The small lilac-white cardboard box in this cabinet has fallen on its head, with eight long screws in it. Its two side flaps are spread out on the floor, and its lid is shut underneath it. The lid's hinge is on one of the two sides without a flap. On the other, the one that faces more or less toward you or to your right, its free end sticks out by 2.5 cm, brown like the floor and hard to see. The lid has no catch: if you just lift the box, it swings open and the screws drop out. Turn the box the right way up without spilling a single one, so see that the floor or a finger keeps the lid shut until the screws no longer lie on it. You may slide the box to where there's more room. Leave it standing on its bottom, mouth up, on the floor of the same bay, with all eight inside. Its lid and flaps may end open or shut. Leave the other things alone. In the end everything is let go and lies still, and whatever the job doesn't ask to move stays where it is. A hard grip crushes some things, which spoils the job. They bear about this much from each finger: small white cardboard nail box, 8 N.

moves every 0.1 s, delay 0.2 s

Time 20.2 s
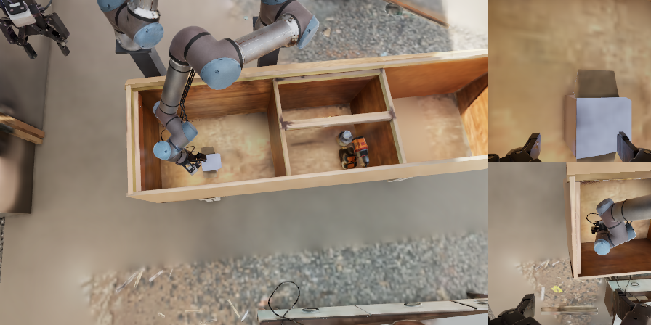C577 R365670363506588454600497507088 L440848330533594504593466513088

L503492501
L502496501
L502498501
hold
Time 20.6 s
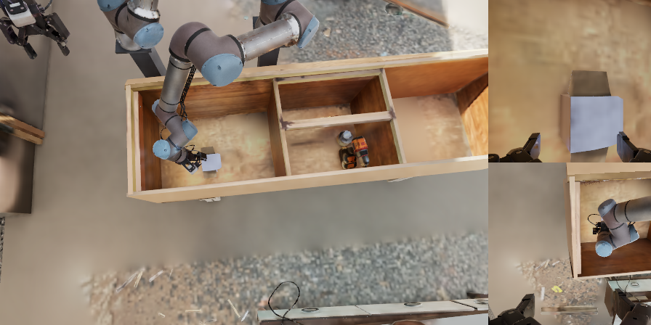C577 R365670363506588454600497507088 L440845331533594504593466513088

hold
hold
hold
hold
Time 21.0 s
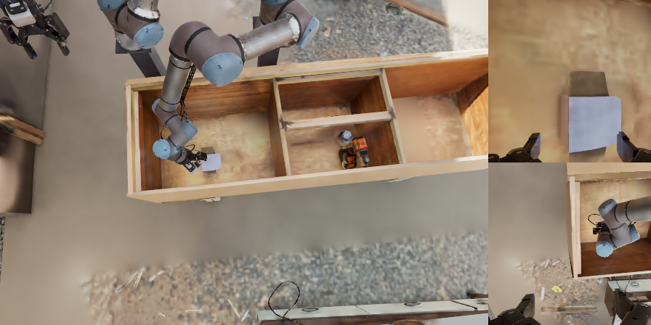C577 R365670363506588454600497507088 L441844331534594505593466513088

hold
hold
hold
hold
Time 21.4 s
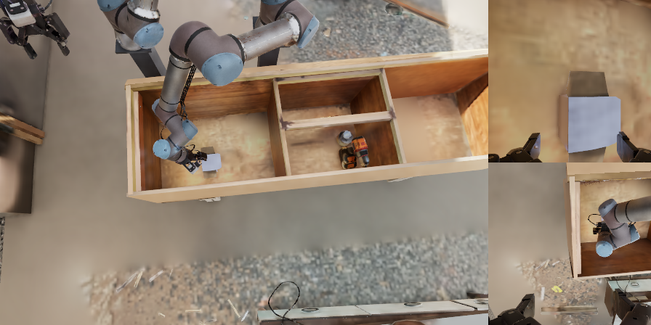C577 R365670363506588454600497507088 L441844331534594505593466513088

hold
hold
hold
hold
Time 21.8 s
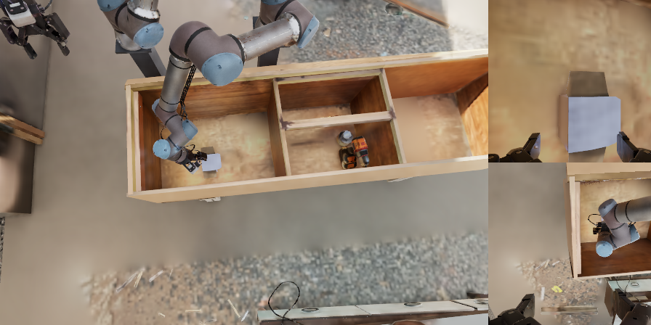C577 R365670363506588454600497507088 L441844331534594505593466513088

hold
hold
hold
hold
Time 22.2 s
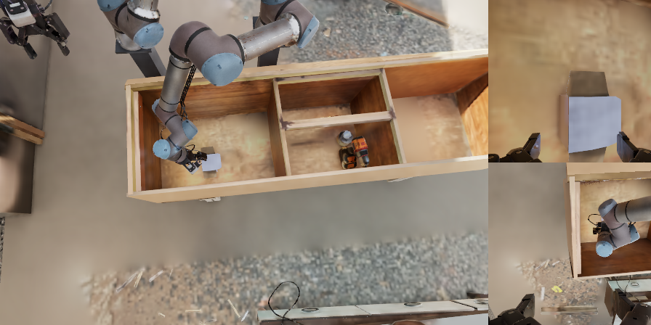C577 R365670363506588454600497507088 L441844331534594505593466513088

done
